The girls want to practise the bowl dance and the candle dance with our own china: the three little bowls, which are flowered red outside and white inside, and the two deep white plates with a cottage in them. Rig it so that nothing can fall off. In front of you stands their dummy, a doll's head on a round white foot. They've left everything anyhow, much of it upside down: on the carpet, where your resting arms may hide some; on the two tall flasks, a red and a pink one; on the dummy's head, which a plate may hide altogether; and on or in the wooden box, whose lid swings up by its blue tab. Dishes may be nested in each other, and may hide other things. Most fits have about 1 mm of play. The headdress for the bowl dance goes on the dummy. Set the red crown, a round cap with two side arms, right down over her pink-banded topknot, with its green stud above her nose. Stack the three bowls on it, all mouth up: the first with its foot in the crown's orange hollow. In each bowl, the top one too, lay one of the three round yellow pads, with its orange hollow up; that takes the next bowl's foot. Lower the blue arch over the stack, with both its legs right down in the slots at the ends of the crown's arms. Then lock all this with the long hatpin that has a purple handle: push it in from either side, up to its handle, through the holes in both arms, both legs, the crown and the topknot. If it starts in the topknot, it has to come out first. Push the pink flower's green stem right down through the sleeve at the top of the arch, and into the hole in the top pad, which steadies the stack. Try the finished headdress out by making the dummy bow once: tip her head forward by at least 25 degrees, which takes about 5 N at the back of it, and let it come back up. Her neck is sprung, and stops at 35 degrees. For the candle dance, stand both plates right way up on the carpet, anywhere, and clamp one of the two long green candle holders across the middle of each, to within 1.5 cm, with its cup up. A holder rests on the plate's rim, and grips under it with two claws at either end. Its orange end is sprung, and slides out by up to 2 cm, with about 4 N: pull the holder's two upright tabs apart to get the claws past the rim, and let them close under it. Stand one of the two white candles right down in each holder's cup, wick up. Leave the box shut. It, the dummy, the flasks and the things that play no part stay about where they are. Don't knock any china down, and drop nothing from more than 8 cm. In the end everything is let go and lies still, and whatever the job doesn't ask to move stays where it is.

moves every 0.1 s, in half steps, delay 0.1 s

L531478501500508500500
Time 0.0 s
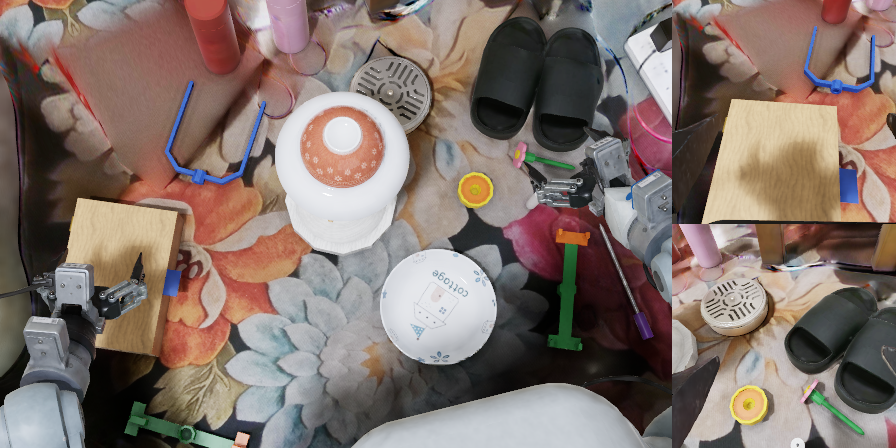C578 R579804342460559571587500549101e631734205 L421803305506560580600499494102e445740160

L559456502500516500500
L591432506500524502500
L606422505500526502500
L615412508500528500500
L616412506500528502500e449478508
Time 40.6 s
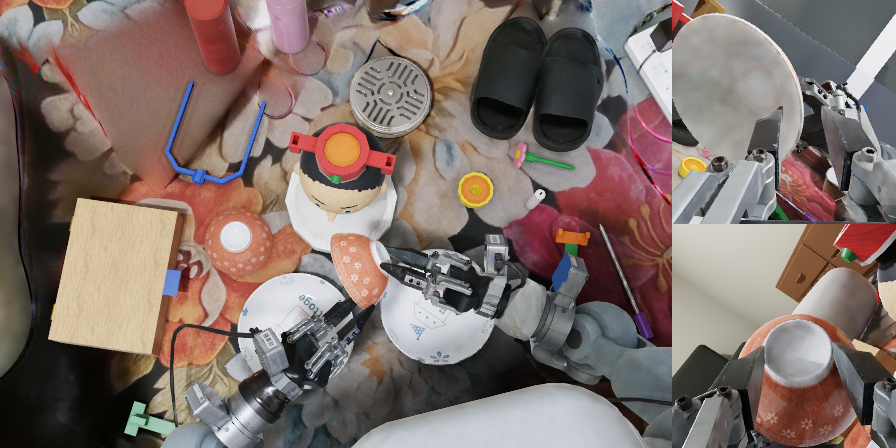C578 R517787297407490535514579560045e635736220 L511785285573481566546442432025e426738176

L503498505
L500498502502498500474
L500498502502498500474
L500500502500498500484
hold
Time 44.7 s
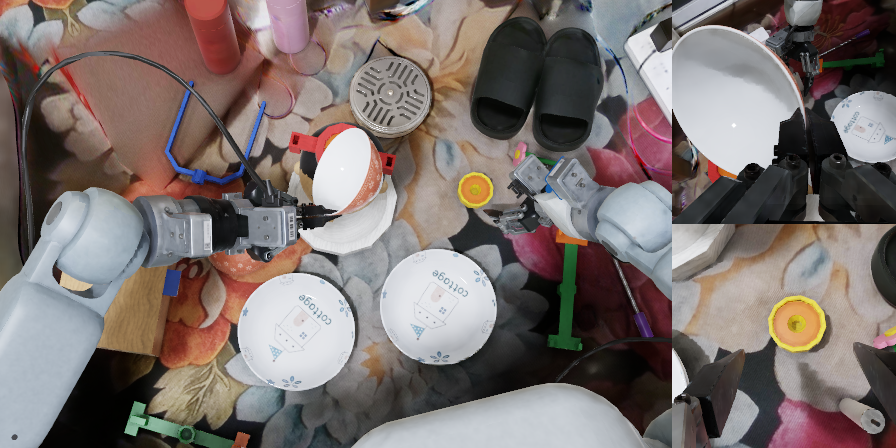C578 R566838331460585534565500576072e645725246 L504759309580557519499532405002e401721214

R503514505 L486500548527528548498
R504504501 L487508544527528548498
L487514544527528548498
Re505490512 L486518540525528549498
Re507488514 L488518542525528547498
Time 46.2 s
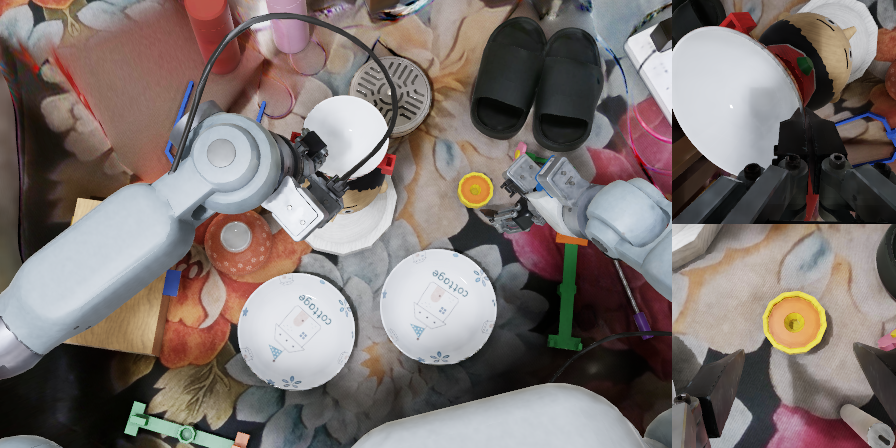C578 R566841332461586533565500576072e643726250 L498773326525593526429536439002e406711251

L499496506
L499496506
L499496506
L499498504
L499498504
L499498504
L499498504
L499498504
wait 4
L498508500502500499498
L497516497503500497498
L498520491
L500518492e494490499
L501510496e495488503
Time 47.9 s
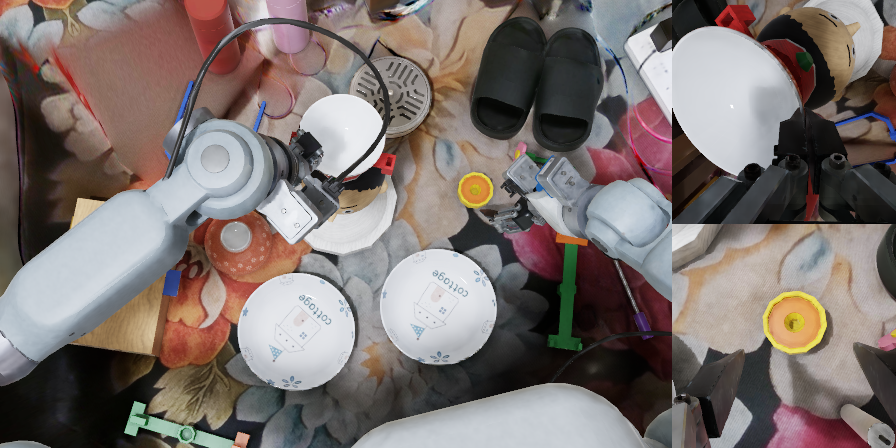C578 R566841332461586533565500576072e643726250 L497774326527592528431539439002e405711249

L499508496
L499508496
L499508494
L499508496
L499506496
L499506496
L499508496
L499506496500500500514
L500504498500500500513
L494478490500500500510
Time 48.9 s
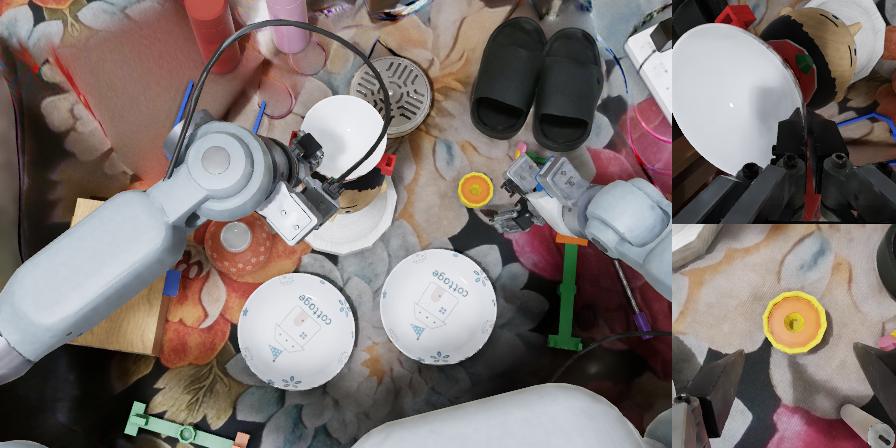C578 R566841332461586533565500576072e643726250 L497775326527592528430539440008e404709249

L488456483
L485442484e479460495
L487444485e478456497
L490468489
L498492493
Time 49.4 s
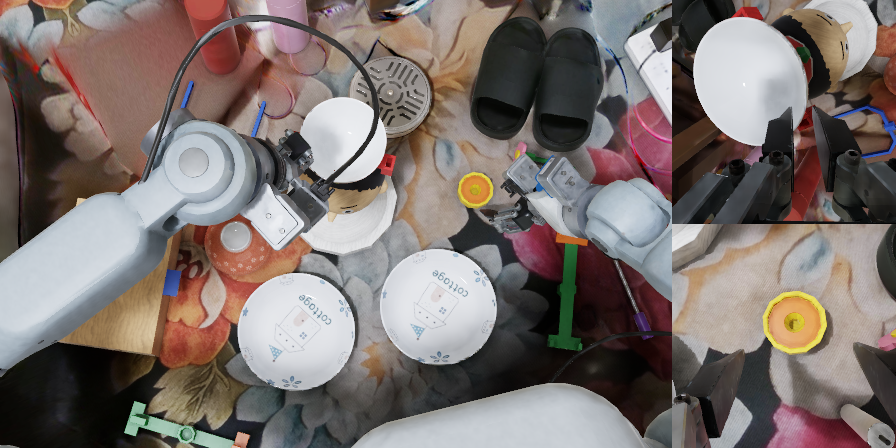C578 R566841332461586533565500576072e643726250 L494764324528592528431540440014e400703247

L501504494
L501504494
L501504494
L501504494
L501504496
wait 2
L506524501506500499500
L511548505515500499500
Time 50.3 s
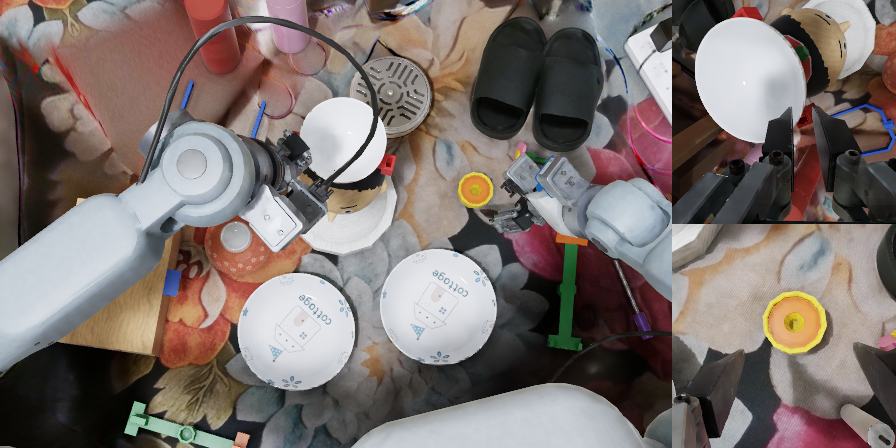C578 R566841332461586533565500576072e643726250 L494764324527592530431540440014e400702247

L512556501511500498500
L512546503
L508532510
L508524510
L502514507
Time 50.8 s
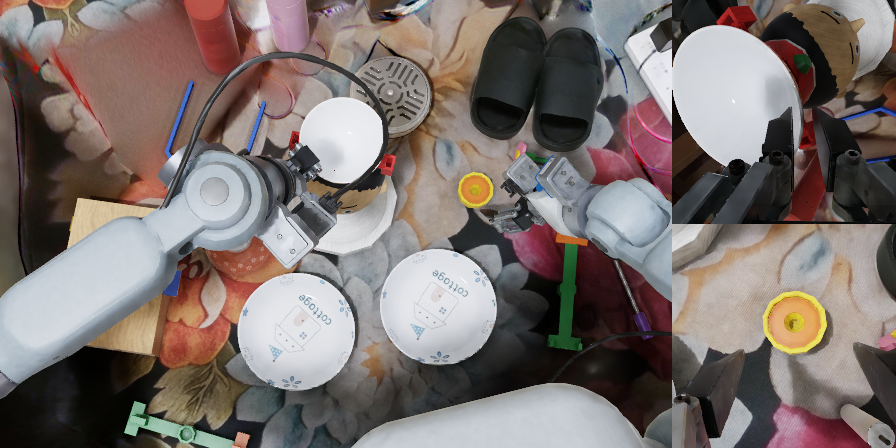C578 R566841332461586533565500576072e643726250 L497775325528589535431544443014e401707245

L501504504
L499500504502500500486
L499500504502500500486
L500500502500500500493
hold
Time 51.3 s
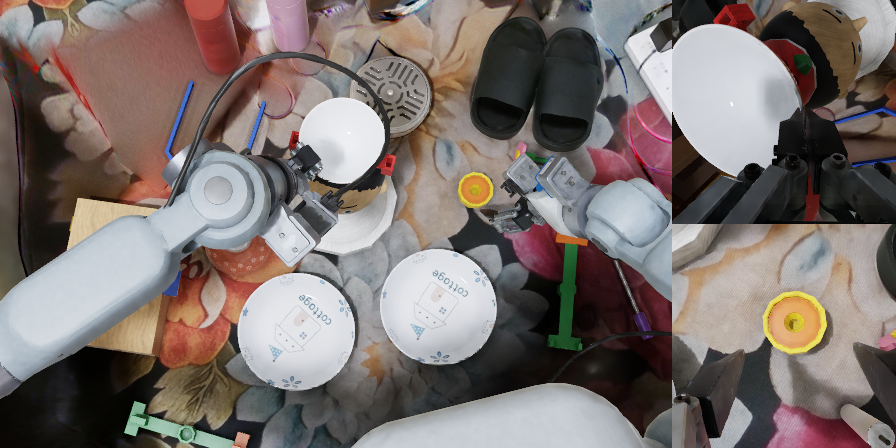C578 R566841332461586533565500576072e643726250 L497776326528589535431544443003e402707246

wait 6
L500500498
L501498496
L501498496
L499498494
L500498498494500501498
L500496500488500499498
L499496506486500499498
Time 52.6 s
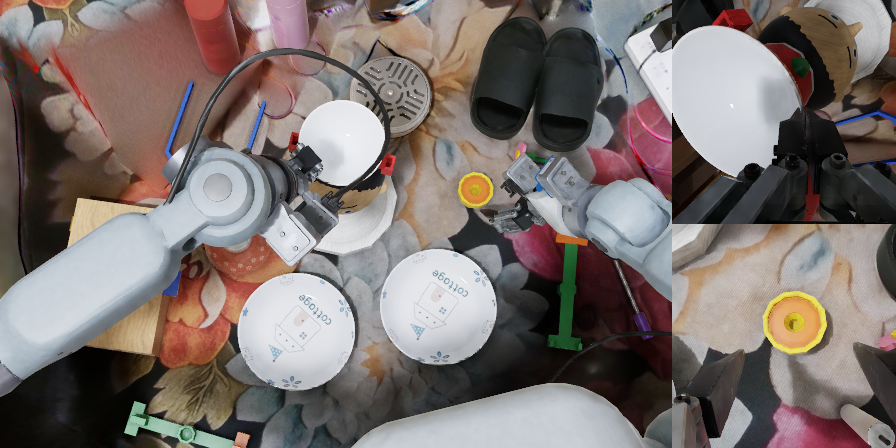C578 R566841332461586533565500576072e643726250 L497776325528591532431542441003e402707246

L499496506487500501498
L499498506494500501498
L499500504
L500502502
L500504502
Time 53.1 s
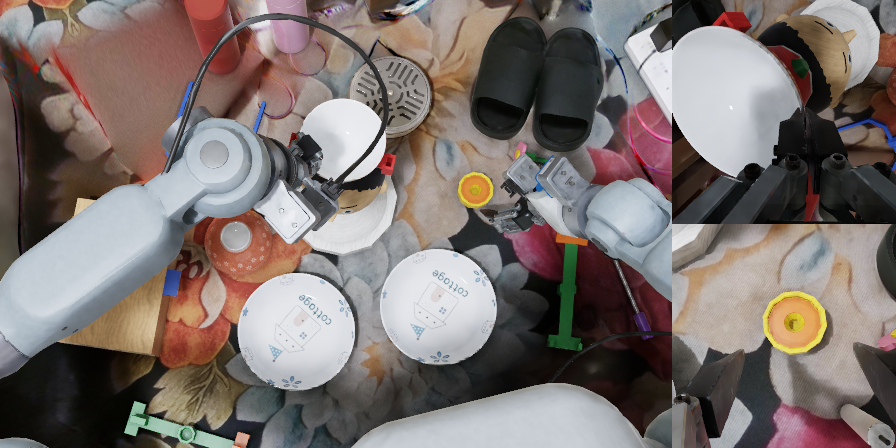C578 R566841332461586533565500576072e643726250 L497776325528593525431538439003e404707250

L500504502e499488506
Le497488505
hold
hold
hold
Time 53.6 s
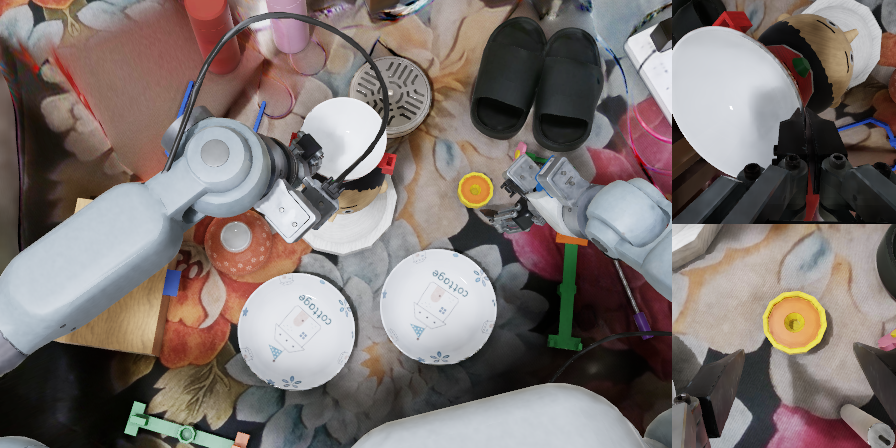C578 R566841332461586533565500576072e643726250 L497776326528592526431538439003e403705250

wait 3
L498502500500500500514
L500502500500500500513
L492478492500500500510
L485452486
L482438489
L486440490
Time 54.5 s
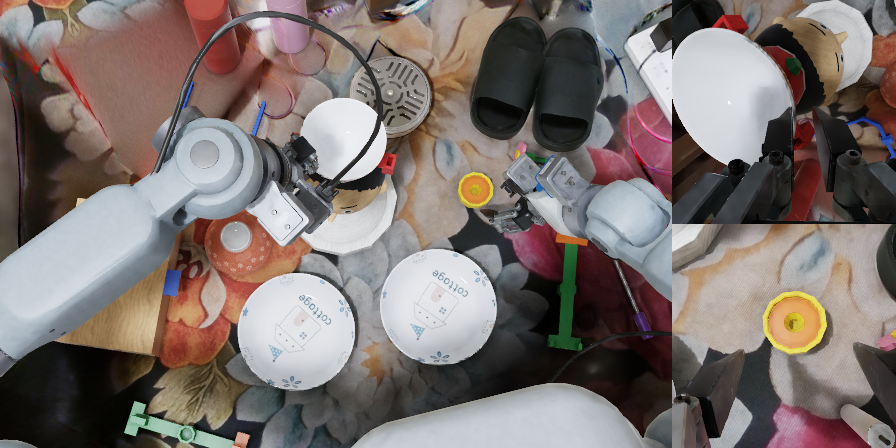C578 R566841332461586533565500576072e643726250 L495771323528593524431537438014e402703249

L493464494
L498484501e496484501
L500496502e497488503
L498496501
hold
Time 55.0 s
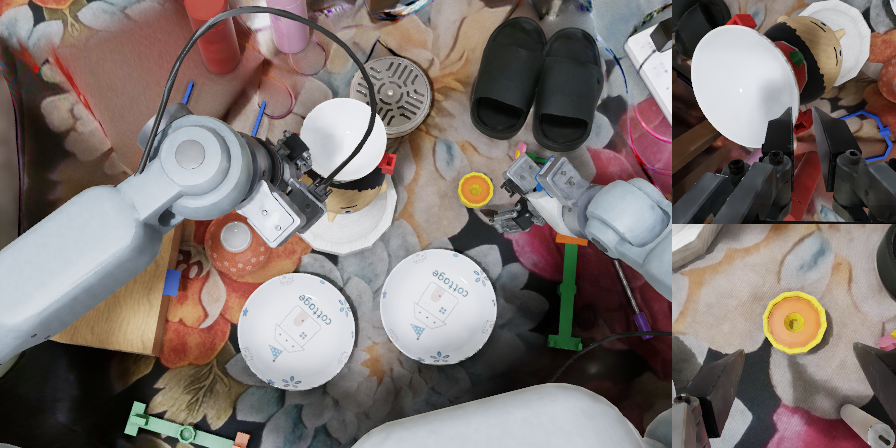C578 R566841332461586533565500576072e643726250 L494765322528593525431538439014e400699248

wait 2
R489522510500496500500
R477544519502490500500
R474552520500494500500
R484552517
R486538513
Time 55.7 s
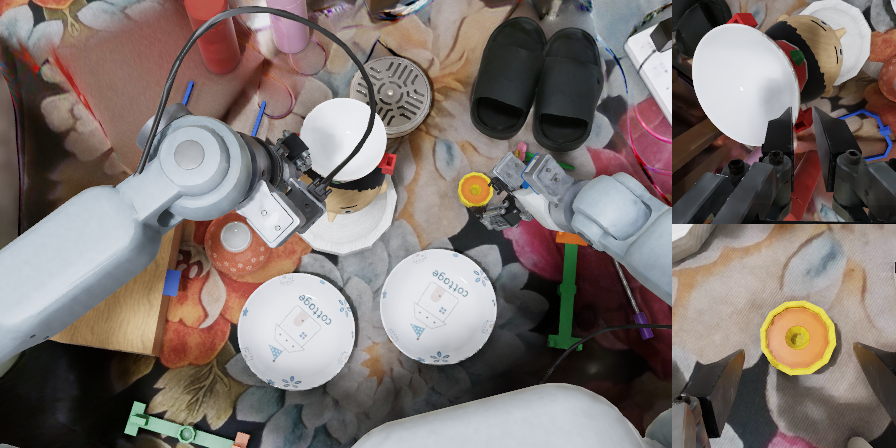C578 R562849335460586532561499579072e638731253 L494765322528592525431538439014e399699248

R490528508
R497514505
R498506501
R498500500500498500460
R496500499500498500460
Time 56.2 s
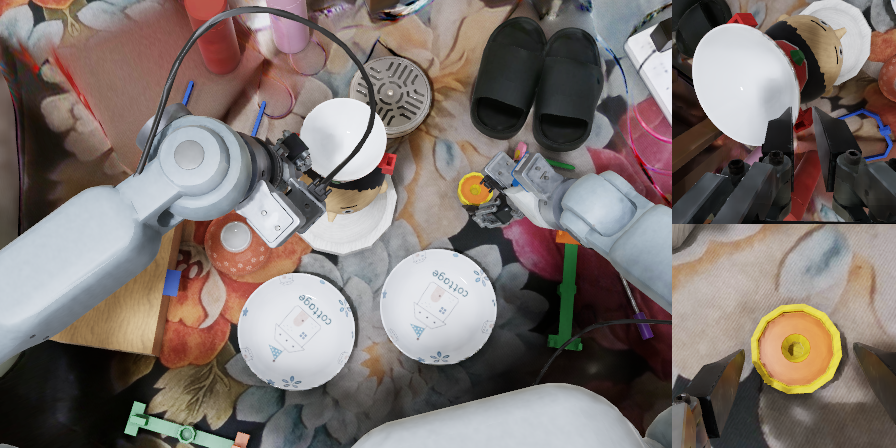C578 R560854337461586532562499579067e634735255 L494765322528592525431538439014e399699248

R498500501500500500460
R498500501500500500460
R498500500500500500460
R498500500500500500460
hold
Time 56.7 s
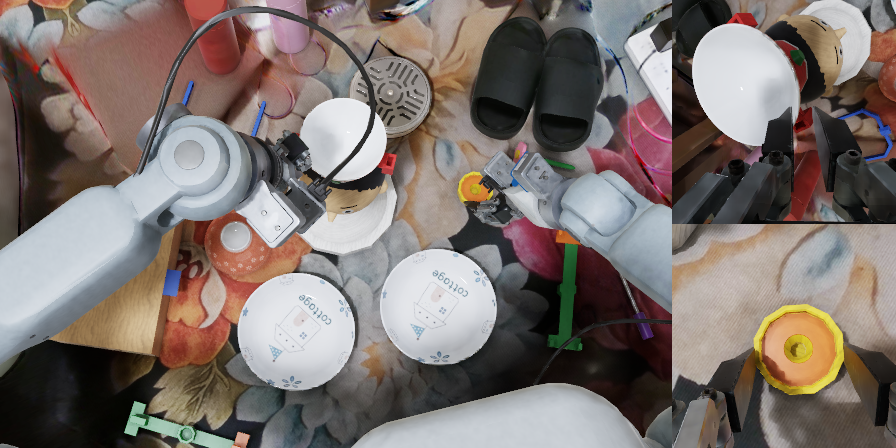C578 R560854337460586531561499579056e634734256 L494765322528592525431538439014e399699245

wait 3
R499468504 L481528483505486487500
R498438510498502500490 L463554468511474472500
R492410533496508499490 L439590440513464464500
R482400549495512497490 L436598433518460459500
R476386566495516497490 L429608419517458465500
R476378572495518497490 L430612417515456471500
